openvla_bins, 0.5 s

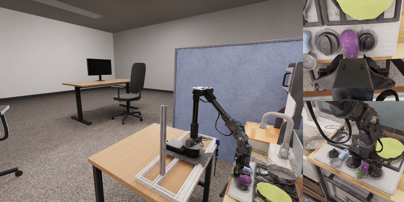R 368 303 625, 2 98 20, -64 17 -75, 37. Camera 477, 0 -98 -22

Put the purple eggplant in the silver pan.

128 141 131 128 128 128 168
